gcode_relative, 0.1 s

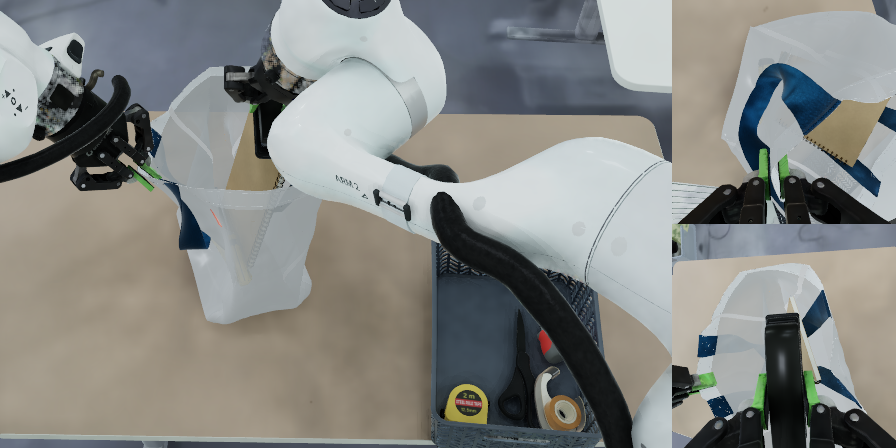R 576 63 328, 43 30 -85, 14 -95 -27, 27. L 535 230 228, 9 -43 -90, 66 -65 38, 7. Camera -97 -26 1045, 56 0 -83, 0 -100 0

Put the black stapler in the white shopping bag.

T1 G91 G1 X5.3 Y11.1 Z-10.5 A0.1 B-0.2 C0.1 S0.0
T2 G91 G1 X0.0 Y0.0 Z0.0 A0.0 B0.0 C0.0 S0.0
